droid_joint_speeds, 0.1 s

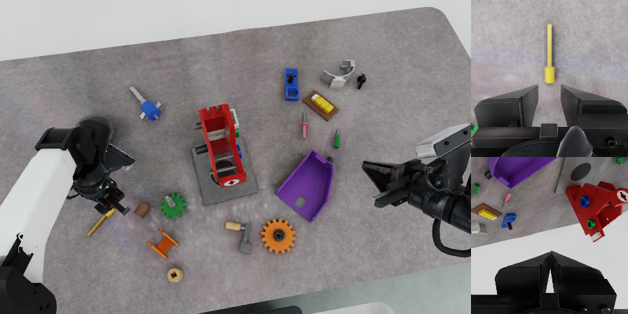R joints -8 62 62 -42 -30 0, 308 -252 262, 70 42 -58, -25 91 34, 0. L joints -8 124 102 -76 -8 38, 383 266 55, -13 14 -98, 73 68 0, 26. Camera 162 1 748, 38 -6 -92, -16 -99 0

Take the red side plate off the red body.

[0.00, 0.00, 0.00, 0.00, 0.00, 0.00, 1.00, 0.00, 0.00, -0.02, 0.03, 0.00, 0.00, 0.71]
